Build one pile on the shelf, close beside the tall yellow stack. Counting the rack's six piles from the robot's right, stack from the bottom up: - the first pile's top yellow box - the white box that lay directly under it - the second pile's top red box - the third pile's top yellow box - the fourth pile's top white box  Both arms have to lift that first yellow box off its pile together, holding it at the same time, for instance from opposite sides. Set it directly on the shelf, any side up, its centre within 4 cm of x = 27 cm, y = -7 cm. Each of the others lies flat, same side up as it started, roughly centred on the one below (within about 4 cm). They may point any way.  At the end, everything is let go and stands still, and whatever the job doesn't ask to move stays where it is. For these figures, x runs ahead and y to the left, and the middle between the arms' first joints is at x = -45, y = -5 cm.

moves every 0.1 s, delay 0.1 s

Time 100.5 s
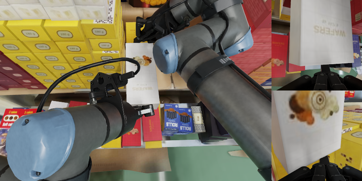C567 R498608344438577513422437498001 L504613283546581536586450502000

R499500512 L499498515
R499501512 L499498516
R499501515 L499499518
R499501516 L499499519502499500500
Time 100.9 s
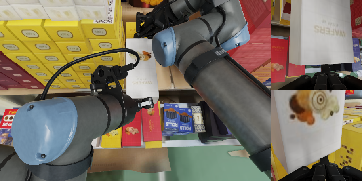C567 R498608349437577513422437498001 L504613288546581538586450502000

R499501516500500500500 L499499519
R499501516 L499499519
R499500515 L498498518
R499500510 L498498513
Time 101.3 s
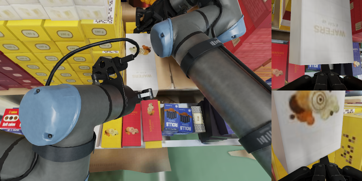C567 R498608355437577514422437498001 L504613294546580539586450502000

R499500510500501500500 L499498513502499500500
R499501511 L499499514
R499501516 L499498519
R500501516501500500500 L499498519
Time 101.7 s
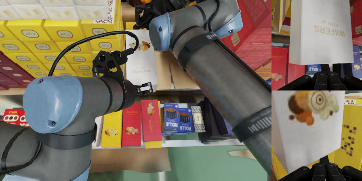C567 R497608360438577515422437499001 L504613298545580540586450502000

R500501516 L499498519502500501500
R499501515 L499499518
R499501515 L498499519502499500500
R499501510 L499499513
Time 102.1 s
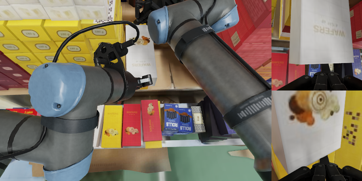C567 R497609366438577516422437498001 L504613304545580541587450502000

R499501510 L498498513
R499501511 L499498514502499500500
R499500516500500500500 L498498519
R499501516 L499499519
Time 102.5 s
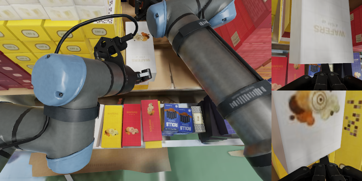C567 R497609371438577516422437498001 L504614309545579542586450502000

R499501516501501500500 L498498519
R499502515 L499499518502499501500
R500501513 L498499516
R499503513 L498501516
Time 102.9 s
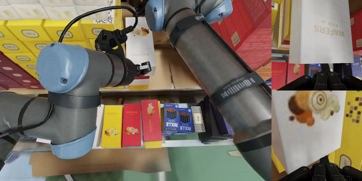C567 R497609377438577518422437498001 L504614315544579543587450502000

R499506513 L499503516
R499507515 L499505517
R499506510 L499503513
R500505505 L499503507
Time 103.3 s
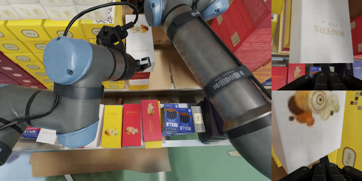C567 R497610382438577517422437498001 L503615320544579544587450502000

R500506500 L499504502
R500507500 L499505501
R499507500 L499507500
R499505501 L499505500
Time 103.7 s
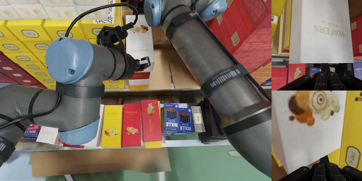C567 R497612383438577517422437498001 L503617321544578544587450502000

R499504501 L499504500
R500503501 L500502499
R500501501 L500502498
R502495501 L500502498
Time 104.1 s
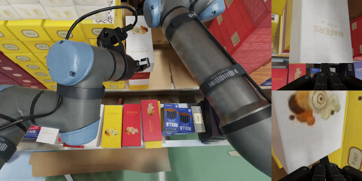C567 R497613383438577517422437498001 L503618321544578544587450502000

R504490501
R506485501
R505487500
R505485500 L500500501501499500500
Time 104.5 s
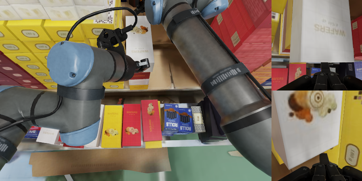C567 R498610383438577517422437498001 L503618321544578544587450502000

R505484500 L500500503502499500500
R504486500 L500500503
R502492500 L500501507503499500500
R500496499 L500502512505497500500
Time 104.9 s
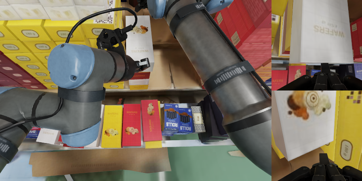C567 R499607383438577517422437499001 L503618322544577546587450502000

R500497499 L500502517507496500500
R500497499 L500502517506496500500
R501498500 L500502517506496500500
R500497500 L500502516506496500500
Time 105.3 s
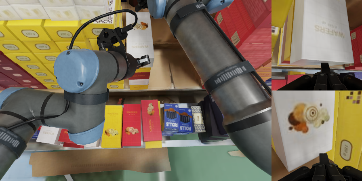C567 R499607383438577517422437499001 L503618327541573554587450502000

R501493494 L500497505504498500500
R501489488 L500494492
R501476469 L501480470
R501466457 L502469457
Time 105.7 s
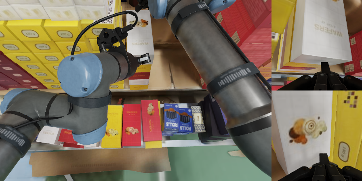C567 R500604381438577517422437499001 L503617327540571558586450502000

R501473465 L502475466
R501486485 L501490486
L500501500
hold
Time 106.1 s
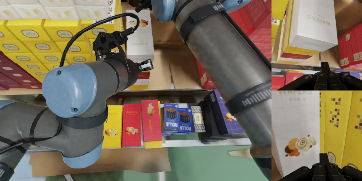C567 R500597371438577517422437498001 L504609318540571558586450502000

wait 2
R503492490 L500493490498501500500
R506484481 L500485480497501500500
R510476470501500500540 L501476470496502500540
R510474468501500500540 L501474468496503500540
R509479472500500500540 L502477473496503500540
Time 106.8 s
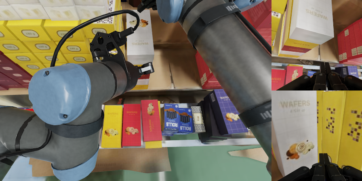C567 R502591364438577517422437498008 L503604310541573554587450502009

R506483480500500500540 L501483480497502500540
R503492490500500500540 L500491491498501500540
R501496495500500500540 L500496496500501500540
R500500499500500500537 L501498500500500500531
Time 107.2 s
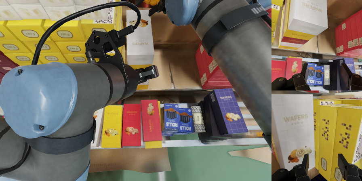C567 R504586357438577517422437498057 L504599304542575551587450502064

R500500499500500500525 L500499501500500500517
R500500500500500500513
hold
hold
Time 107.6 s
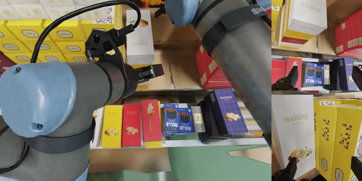C567 R504586357438577517422437498088 L504599304542575551587450502088

hold
hold
hold
hold
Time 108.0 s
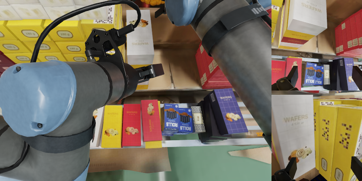C567 R504586357438577517422437498088 L504599304542575550587450502088

hold
hold
hold
hold
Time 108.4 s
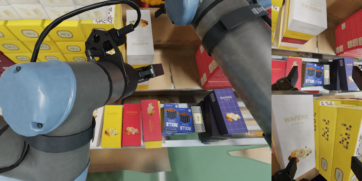C567 R504586357438577517422437498088 L504599304542575550587450502088

hold
hold
hold
hold
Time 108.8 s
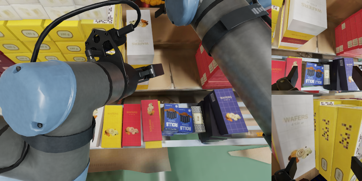C567 R504586357438577517422437498088 L504599304542575550587450502088

done
